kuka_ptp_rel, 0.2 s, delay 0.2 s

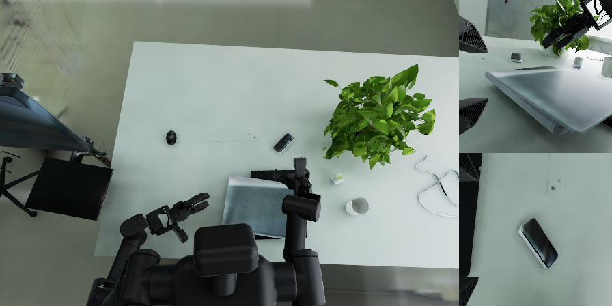R joints 2 -4 -7 -130 23 80 38, 459 -297 87, 66 10 -74, 11 -99 -4, 108. L joints 22 34 -3 -106 -57 -47 -11, 313 79 89, 46 -84 -29, -35 13 -93, 61. Camera 57 -14 1343, 36 -1 -93, 0 -100 1

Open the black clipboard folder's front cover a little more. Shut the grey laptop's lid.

R: PTP_REL {A1 -0.74, A2 1.21, A3 0.03, A4 3.04, A5 -1.92, A6 -1.47, A7 -3.87}
L: PTP_REL {A1 -5.43, A2 -0.06, A3 -3.81, A4 1.33, A5 -6.90, A6 -2.24, A7 2.03}
L: GRIP(60.4)
